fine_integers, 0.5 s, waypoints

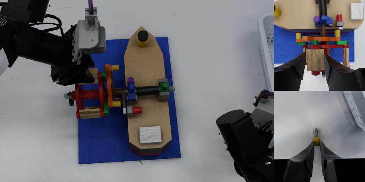R 219 -261 30, 63 -29 -72, -39 -92 3, 12. L 317 100 185, 5 -77 -63, -100 -8 1, 34. Camera 4 4 860, 37 0 -93, 2 -100 1
21869,-26052,3002,27090,-5277,10830,1202,31664,10049,18547,17694,-16297,8230,3415

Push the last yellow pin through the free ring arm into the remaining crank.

23358,-23170,9005,28514,-1345,10842,0,32154,10156,17855,17872,-16436,8349,3486
